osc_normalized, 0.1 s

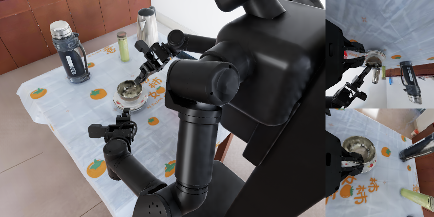R 552 27 99, 44 28 -85, 17 -96 -23, 6. L 399 196 119, 66 -56 -50, 38 -32 87, 13. Camera -212 527 909, 50 -44 -75, -67 -75 0

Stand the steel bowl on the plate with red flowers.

[-0.001, 0.002, -0.023, 0.000, 0.000, 0.000, 1.00, 0.000, 0.000, 0.000, 0.000, 0.000, 0.000, 0.73]
